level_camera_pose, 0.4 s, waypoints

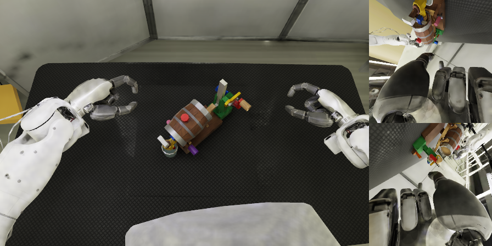R 304 639 367, -82 49 29, -32 2 -95, 33, tips -42 -76 199, -38 -115 199, -18 -77 99, 1 -78 93, 19 -85 82. L -135 596 355, 78 60 15, -3 -20 98, 24, tips -46 81 195, -44 112 196, -21 74 101, -1 77 95, 18 83 84. Camera 786, 0 91 42, 100 0 0
R576660342418549529468502405033t500500500i500500500m500500500r500500500l500500500 L466649339578560515497480598024t500500500i500500500m500500500r500500500l500500500

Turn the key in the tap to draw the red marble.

R576660342418549529468502405035i500501500 L451659343582549528468498595027
